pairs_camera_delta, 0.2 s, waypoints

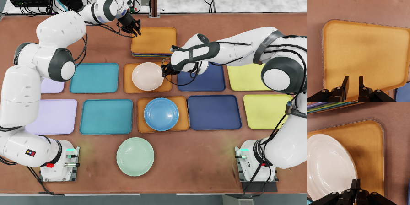R 66 -168 1130, -46 34 82, 89 16 43, 4. L -100 -428 1148, 44 32 84, 90 -17 -40, 22. Camera 1043, -1 -36 -93

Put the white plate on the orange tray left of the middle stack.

R: position x=-10 y=-4 z=+9 rotation rx=+0.8 ry=-1.3 rz=+0.5 grip=+14 | L: position x=+0 y=+0 z=+0 rotation rx=-0.1 ry=+0.0 rz=+0.0 grip=+1
